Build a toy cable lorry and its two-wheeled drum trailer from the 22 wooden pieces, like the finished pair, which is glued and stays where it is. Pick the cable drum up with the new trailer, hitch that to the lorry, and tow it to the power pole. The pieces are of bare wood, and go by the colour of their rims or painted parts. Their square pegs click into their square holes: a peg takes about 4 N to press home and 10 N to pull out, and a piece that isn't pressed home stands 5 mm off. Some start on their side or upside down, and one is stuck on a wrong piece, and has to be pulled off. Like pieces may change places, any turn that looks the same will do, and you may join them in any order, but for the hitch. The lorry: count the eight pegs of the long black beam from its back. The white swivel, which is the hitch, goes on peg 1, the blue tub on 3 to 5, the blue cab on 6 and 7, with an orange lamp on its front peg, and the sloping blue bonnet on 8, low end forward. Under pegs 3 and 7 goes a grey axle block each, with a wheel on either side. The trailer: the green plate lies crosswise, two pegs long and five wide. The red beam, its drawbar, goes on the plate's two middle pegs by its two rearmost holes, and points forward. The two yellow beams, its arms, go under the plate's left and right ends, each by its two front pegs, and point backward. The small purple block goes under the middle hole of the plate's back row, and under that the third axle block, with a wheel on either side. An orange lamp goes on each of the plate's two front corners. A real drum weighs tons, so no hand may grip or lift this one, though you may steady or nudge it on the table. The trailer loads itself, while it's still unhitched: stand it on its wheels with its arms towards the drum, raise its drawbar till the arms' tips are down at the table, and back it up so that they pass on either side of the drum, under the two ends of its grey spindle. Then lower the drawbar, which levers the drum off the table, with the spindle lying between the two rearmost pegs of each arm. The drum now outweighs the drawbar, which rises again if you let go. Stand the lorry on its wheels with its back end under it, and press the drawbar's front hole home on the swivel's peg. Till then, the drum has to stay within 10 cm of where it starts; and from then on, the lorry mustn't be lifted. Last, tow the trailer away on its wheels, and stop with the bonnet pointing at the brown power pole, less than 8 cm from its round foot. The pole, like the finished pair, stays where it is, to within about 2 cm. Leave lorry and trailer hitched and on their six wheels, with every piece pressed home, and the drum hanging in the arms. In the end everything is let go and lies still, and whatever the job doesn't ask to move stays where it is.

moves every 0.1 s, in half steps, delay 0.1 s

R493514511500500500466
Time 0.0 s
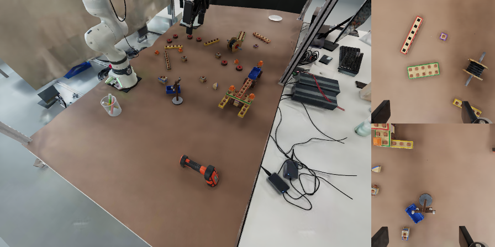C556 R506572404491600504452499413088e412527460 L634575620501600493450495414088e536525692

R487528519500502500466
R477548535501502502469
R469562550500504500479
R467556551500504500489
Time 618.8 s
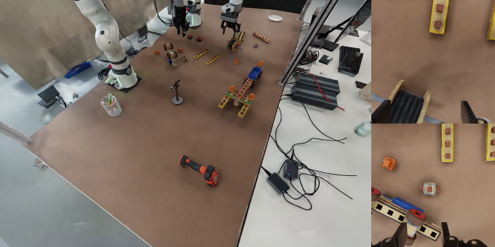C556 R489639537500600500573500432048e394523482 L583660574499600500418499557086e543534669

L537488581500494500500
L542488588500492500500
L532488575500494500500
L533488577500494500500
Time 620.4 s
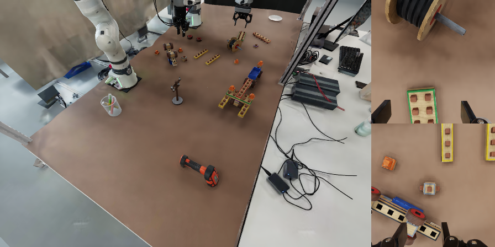C556 R488638537500600500573500432048e393523482 L614660611500600500411499545086e543529682

L529506569500494500500
L537514576500494500500
L526512562
L523530556498496501500
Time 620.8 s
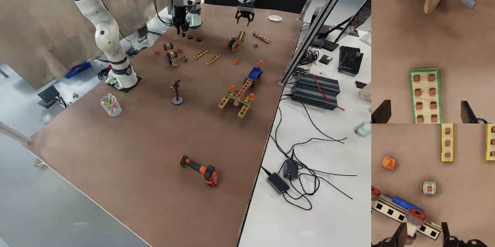C556 R488639536500600500573500432048e393523482 L622662622500600501409500542086e545529684

L520544546498496501500
L516556541498496501500
L510548531
L506546523500496503500
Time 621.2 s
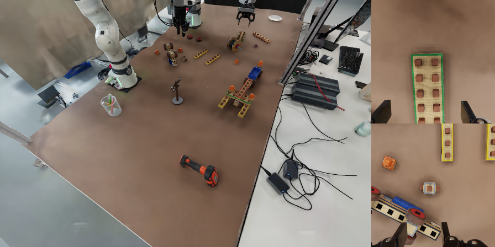C556 R488639536500600500573500432048e393523482 L625666628501600500408501540086e548530684

L504538517
L503534516
L503530513
L503526513
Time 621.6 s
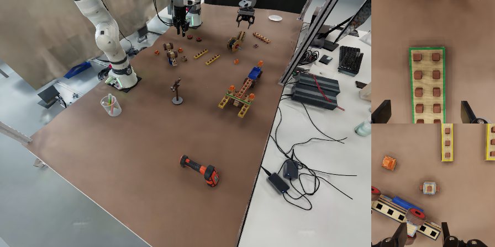C556 R488639536500600500573500432048e393523482 L627672630500600500408500539086e551532683

L501518510
L499518508
L498518507
L497520505500498500500
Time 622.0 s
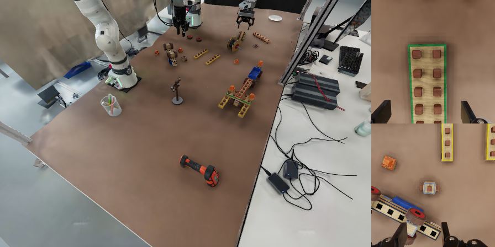C556 R488639536500600500573500432048e393523482 L628675631500600500408500539086e553533682

L497520505
L497516505
L494510505
L494504505
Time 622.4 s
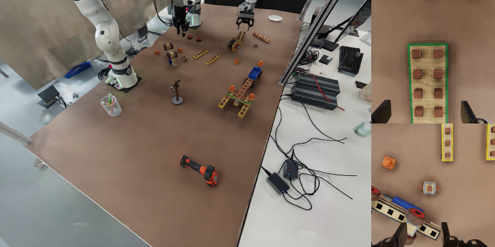C556 R488639536500600500573500432048e393523482 L628678631500600500408500538086e555534682

L494502505
L494500505
L494500505
L493500504
L493500504
L495500504
L497498503
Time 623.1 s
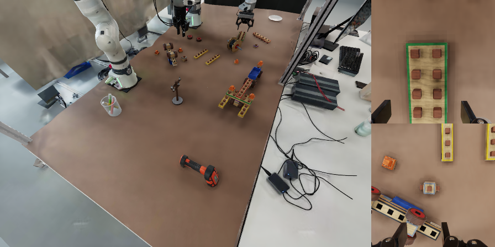C556 R488639536500600500573500432048e393523482 L628678632500600500408500538086e555534682

hold
hold
hold
hold
hold
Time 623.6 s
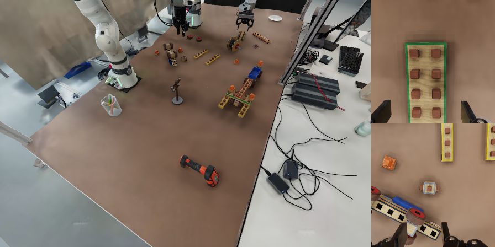C556 R488639536500600500573500432048e393523482 L628678632500600500407500538086e555534682

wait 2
L500512500
L503526500
L503538500
L506550498
L507554496
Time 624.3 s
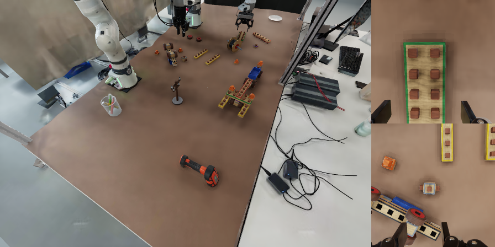C556 R488639537500600500573500432048e393523482 L627680632500600500407500538086e555534681

L509554498
L510544497
L510538497
L513534497
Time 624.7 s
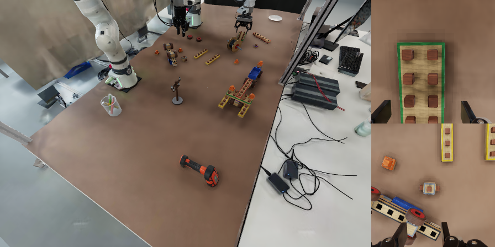C556 R488639536500600500573500432048e393523482 L627685632500600500407500538086e558536680

L513530497
L515532496
L515532496
L515532496
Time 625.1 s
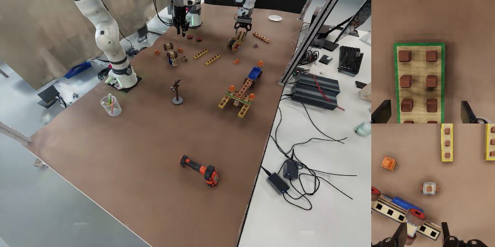C556 R488639536500600500573500432048e393523482 L626687632500600499407500538086e559537679

L516532497
L516526497
L516522497
L517518496
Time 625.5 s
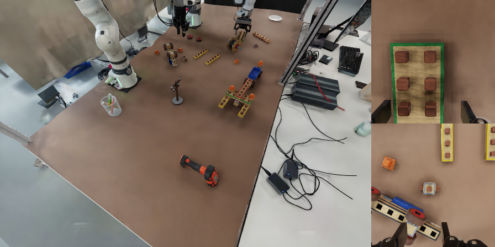C556 R488639536500600500573500432048e393523482 L626689632500600499407500537086e561538678

L517516496
L517516496
L515514496
L512512495
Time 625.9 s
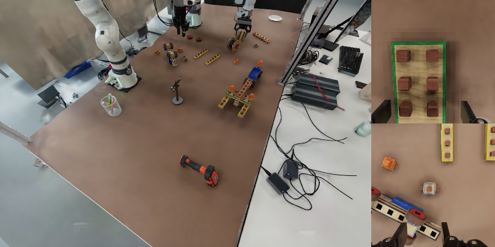C556 R488639536500600500573500432048e393523482 L627690633500600500407500538086e561539678

L506508495
L502502496
hold
L497496500
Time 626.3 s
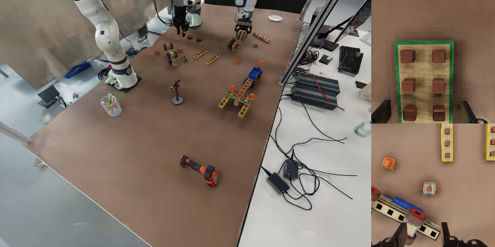C556 R488639536500600500573500432048e393523482 L628692632500600500407500538086e563541677

L498496501
L497496503
L497496503
L497496503
L497496503
L497496503
L497496503
L497496503
L497496503
L497496503
L497496503
L496498501
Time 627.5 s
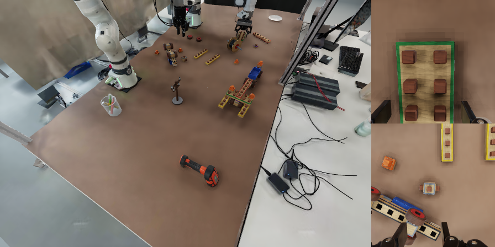C556 R488639536500600500573500432048e393523482 L629692632500600500407500538086e563541677

L494500502
L494500502
hold
L498500501501500502460
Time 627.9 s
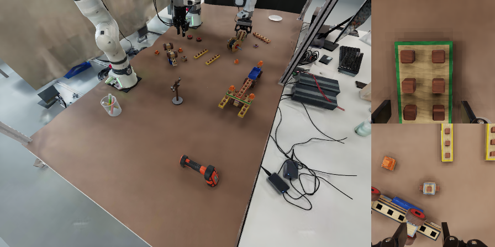C556 R488639536500600500573500432048e393523482 L628692632500600500407500538086e563540677

L500500500501500502460
L502500499501500502460
L500500500501500502460
L500500500501500502460
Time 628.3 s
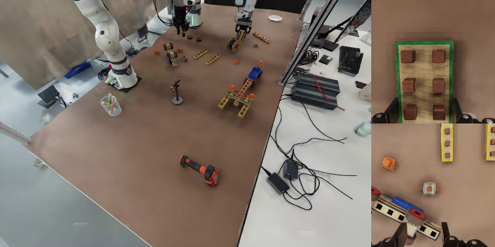C556 R488639537500600500573500432048e393523482 L628692632500600500407500538065e562540677

L500500500501500502460
L500500500501500502460
L502500499501500502460
hold
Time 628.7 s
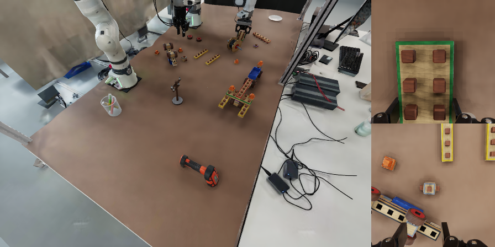C556 R488639537500600500573500432048e393523482 L628692632500600500407500538064e562540677

hold
hold
hold
hold
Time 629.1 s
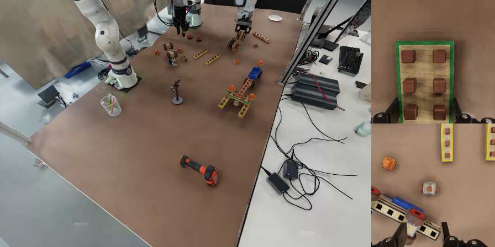C556 R488639536500600500573500432048e393523482 L628692632499600501408499538064e562540677

hold
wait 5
R500512513502504499506 L500488500
R498524525502508499506 L500472500
R496544545502514499500 L505454488500504500490
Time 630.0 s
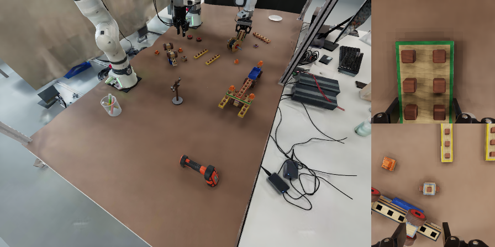C556 R488639537501600500572499431054e394523482 L628691632500600501407499538064e562540677

R493560560501518502500 L512438477500508500490
R495558556500516503500 L511440475499508498490
R496562564501518504500 L519452458497516500490
R498564569501520504500 L526468444498522501490
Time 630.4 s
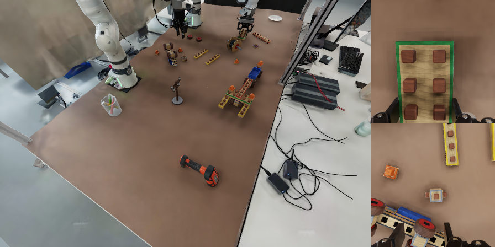C556 R487646544502600500566499425054e399524485 L631684628500600501408500540064e560539677

R500568581503522503500 L533482431498526501490
R501552567503516503500 L528492443498522501490
R502554571501516504500 L534502438500522503490
R503556573501518504500 L539506434501524502490
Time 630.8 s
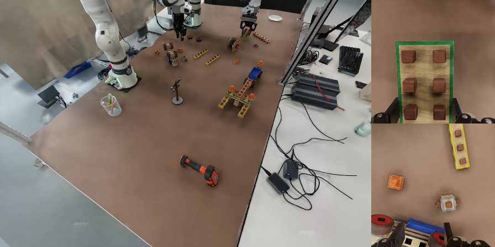C556 R485654552502600500559499420054e405525487 L634680621500600500412500547064e561540675

R503564581500520503500 L547504425501528502490
R502552568501516504500 L540506438500524500490
R501556570501516504500 L541506434500524500490
R502556568501516504500 L546504430501526502490
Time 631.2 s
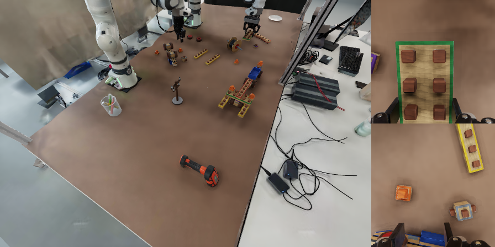C556 R485662561502600500552499414054e414529491 L640680610500600501417500556064e565545671

R502558571501518502500 L551502424501530502490
R501558567501516504500 L556500414500532503490
R502558561501516504500 L559502409498532501490
R507554552500514503500 L559504412498530501490
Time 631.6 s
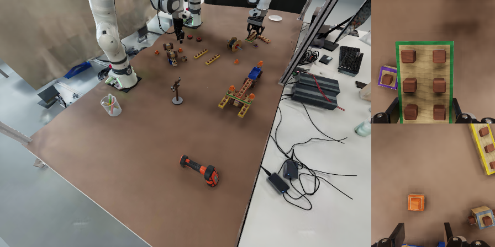C556 R483667569502600501545500411054e420532494 L645678601500600502423499564064e568550667

R511548538498510501500 L559504414500530500490
R511544525498506501500 L554506421500528500490
R510538515 L550506429498526501490
R511530509 L540506445498520501490
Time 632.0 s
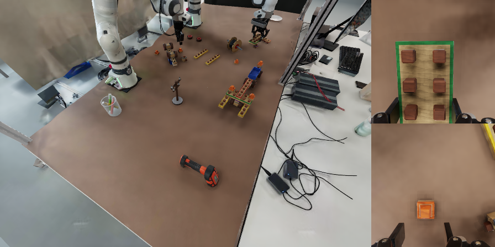C556 R483673573501600501541501409054e425535497 L651677590501600502432499573064e572557662

R511520507 L537510456498518501490
R511514507 L533514465498516501490
R508512506 L528514468498514501490
R508512506 L525514471498512501490
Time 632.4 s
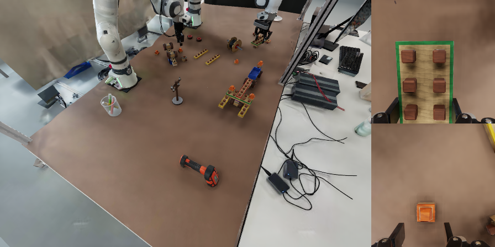C556 R484675574501600502541501409054e427536498 L655678584500600502436499577064e574564659

R507512505 L521512475498512501490
R505512506 L516516482498510501490
R503508503 L514518488498508501490
R501504502 L512522493498506501490
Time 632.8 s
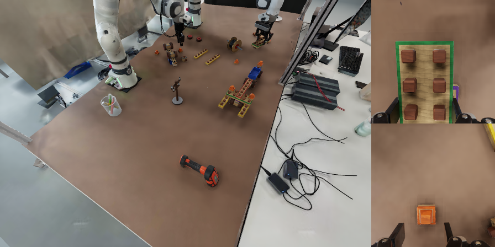C556 R484676574501600501541501409054e427537499 L656680581500600502438498579064e576568657

L510520497498506501490
R500498497 L510514497498506501490
R499496496 L510508497497506500490
R499496496 L510504497497506500490
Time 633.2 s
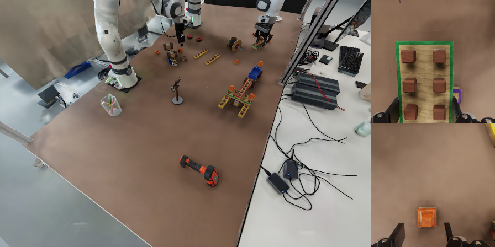C556 R485676575501600501541501409054e428537499 L656682581500600502438498579064e576570657

R496498495 L510502497497506500490
R498498494 L510502497497506500490
R496498495 L507502496497506500490
R497496497 L506502498
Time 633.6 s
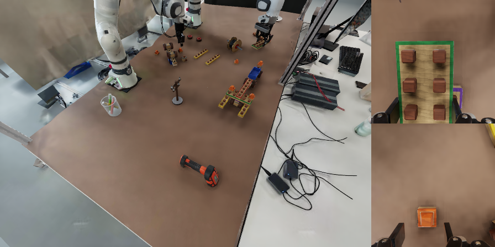C556 R485676575501600501541500409054e428537499 L657682581500600502439498580064e577570657

R497496497 L504502499
R499496498
R499496498
R499496498
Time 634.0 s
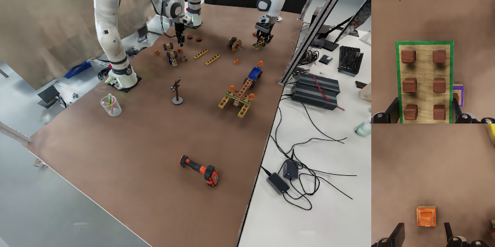C556 R484677574501600501541500409054e428537499 L658682581499600501441499580064e577571657

R499496498
hold
hold
hold
